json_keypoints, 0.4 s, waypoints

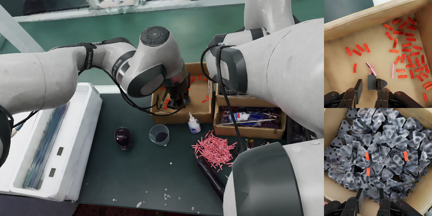R 607 -237 120, 1 0 -100, 47 -88 0, 31. L 621 4 24, 6 -1 -100, 95 -30 5, 30. Camera 153 -195 866, 45 28 -85, 13 -96 -25
{"right": {"points": [606.2, -237.1, 239.6, 594.6, -214.6, 119.5, 618.9, -259.8, 119.6]}, "left": {"points": [613.9, 5.2, 143.9, 644.3, -3.1, 25.5, 596.7, 11.9, 22.7]}}

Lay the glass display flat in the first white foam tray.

{"right": {"points": [606.0, -237.2, 239.5, 594.4, -214.4, 119.5, 618.9, -260.0, 119.6]}, "left": {"points": [617.8, 1.4, 131.8, 647.8, -8.1, 13.4, 600.4, 7.0, 10.6]}}
